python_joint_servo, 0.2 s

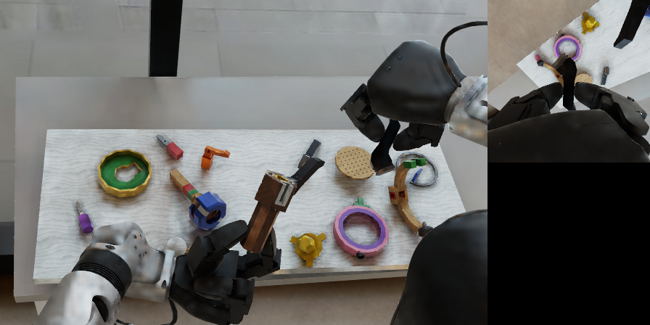R joints -120 -68 107 -21 11 14 11, 309 -75 264, 8 -16 -98, 54 84 -9, 12, tips -18 90 121, -16 109 113, -53 60 56. L joints -32 46 -48 21 -92 72 -59, 222 77 195, 3 -39 92, 2 -92 -40, 23, tips 2 67 127, 2 97 130, 42 40 58. Camera -135 202 780, 61 -16 -78, -8 -99 14
right.servo_j([-2.099, -1.189, 1.870, -0.364, 0.196, 0.249, 0.199])
right.gripper.move(0.012)
right.move_thumb(-0.018, 0.090, 0.121)
right.move_index(-0.016, 0.109, 0.113)
right.move_middle(-0.053, 0.060, 0.056)
left.servo_j([-0.555, 0.800, -0.830, 0.365, -1.612, 1.260, -1.029])
left.gripper.move(0.023)
left.move_thumb(0.002, 0.067, 0.127)
left.move_index(0.002, 0.097, 0.130)
left.move_middle(0.042, 0.040, 0.058)

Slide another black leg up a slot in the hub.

right.servo_j([-2.150, -1.051, 1.840, -0.236, 0.148, 0.113, 0.247])
right.gripper.move(0.000)
left.gripper.move(0.000)
left.move_thumb(0.002, 0.068, 0.127)
left.move_index(0.002, 0.098, 0.131)
